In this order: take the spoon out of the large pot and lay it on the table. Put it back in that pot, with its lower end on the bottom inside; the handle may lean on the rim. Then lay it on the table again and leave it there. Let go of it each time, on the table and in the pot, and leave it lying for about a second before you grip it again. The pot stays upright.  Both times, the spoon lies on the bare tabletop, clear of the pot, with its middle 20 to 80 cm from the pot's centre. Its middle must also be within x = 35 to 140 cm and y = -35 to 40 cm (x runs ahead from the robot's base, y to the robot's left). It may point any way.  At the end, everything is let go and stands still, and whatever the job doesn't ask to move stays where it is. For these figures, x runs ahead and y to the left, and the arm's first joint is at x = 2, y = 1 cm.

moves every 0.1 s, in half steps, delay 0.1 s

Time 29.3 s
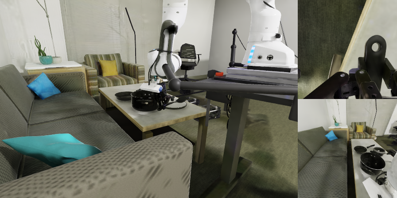C518 R521593492515598512429502571025e550429453

R507574525503520503490
R503570525505518504490
R497562523504516506490
R492554518502514505490
R490548518502514505490
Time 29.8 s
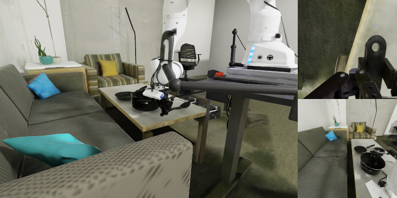C518 R526604495516598511435502576025e549438456

R490540518503514503490
R489534517503512503490
R489532515503510503490
R490532513503510503490
R492532514503512503490
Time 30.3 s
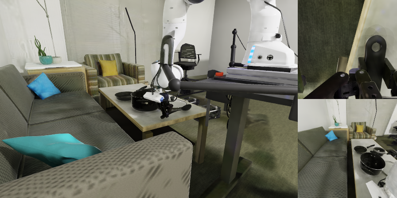C518 R527608497516598511437502577025e549442458

R490530513503510503490
R488524512503510503490
R487520510503508503490
R487516510503508503490
R487514510503508503490
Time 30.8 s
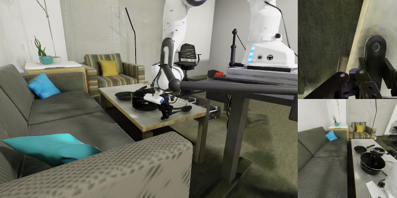C518 R527610497516598511438502578025e550445458

R487514510501508503490
R490512509501506503490
R494510508502504501534
R498506506502502501534
R501502503500500500534
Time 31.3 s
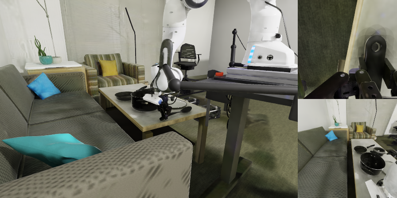C518 R526612498515598511440500580029e550446458

R502500501500500500525
R503498499500500500516
R500496500500500500507
hold
hold
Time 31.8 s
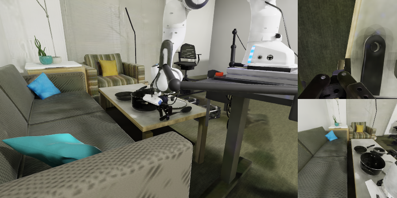C518 R526612499515598511441500581059e550447458

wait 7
R498472495500498500512
R494448493500498500512
R489410489501498498528
R489380485499498497519
R491364479499500497517
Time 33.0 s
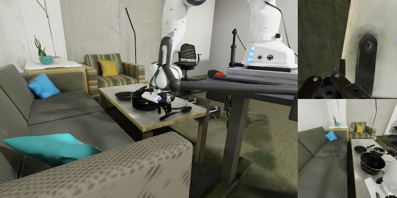C518 R523607499514598512441498580076e550442457

R498360473498500495509
R509396478498500495500
R518434482498500495500
R524468488
R526488494
